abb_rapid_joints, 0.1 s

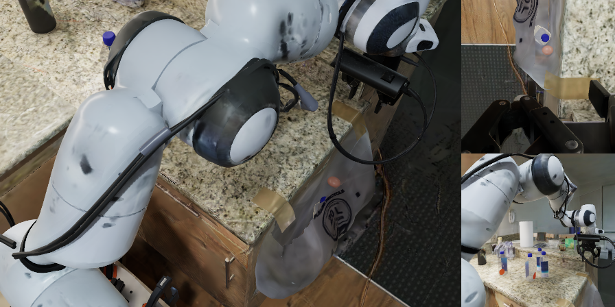R joints -5 33 -3 -85 2 119 -8, 705 -84 130, 1 0 -100, -2 100 0, 60. Camera -9 -287 882, 45 37 -81, 64 -77 0
MoveAbsJ [-5.0,33.1,-2.5,-85.2,2.4,119.0,-8.3], vmax, fine, tool0;
g_MoveTo 60.0;

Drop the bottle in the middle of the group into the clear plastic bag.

MoveAbsJ [0.4,23.8,-2.1,-92.7,1.6,116.3,-1.2], vmax, fine, tool0;
g_MoveTo 60.3;
